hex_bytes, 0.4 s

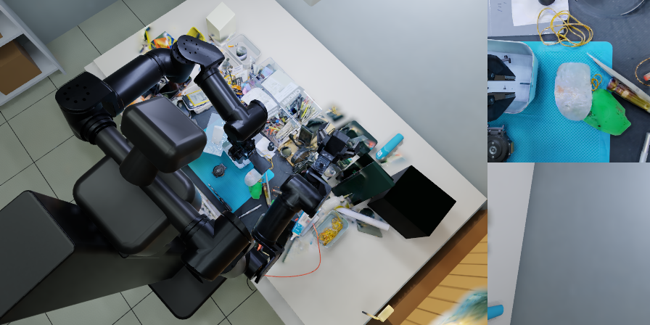R 339 992 411, 58 28 77, 80 -1 -60, 107. L -12 1166 371, 0 100 -1, -72 0 -69, 13. Camera 1234, 0 96 29, 100 0 0

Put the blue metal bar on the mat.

80080080080080080000082F7EE9438147FF8BAE2B
